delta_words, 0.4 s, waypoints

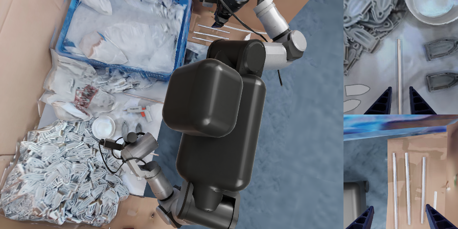R 194 1064 618, -34 94 8, 22 0 98, 61. L -203 1134 41, -36 93 8, 22 0 98, 22. Camera 1252, 0 99 16, 100 0 0

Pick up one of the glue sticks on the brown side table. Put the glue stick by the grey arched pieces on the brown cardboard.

R right 42 down 5 away 8 tipnear 1 cw 1 tipright 2 close 1 L right 1 away 1 tipaway 0 close 1
